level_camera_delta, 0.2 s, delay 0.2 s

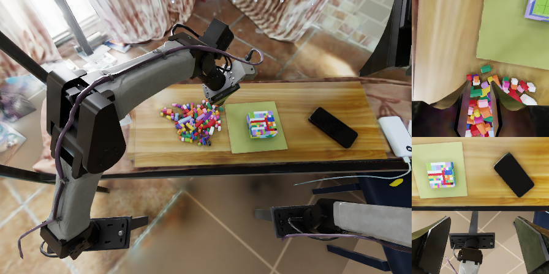R 348 240 238, -2 87 49, 100 0 4, 87. L 61 497 339, 53 83 14, 25 1 -97, 27. Camera 557, 2 93 37, 100 -3 0

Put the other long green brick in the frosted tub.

R500500500 L513511502502502499501
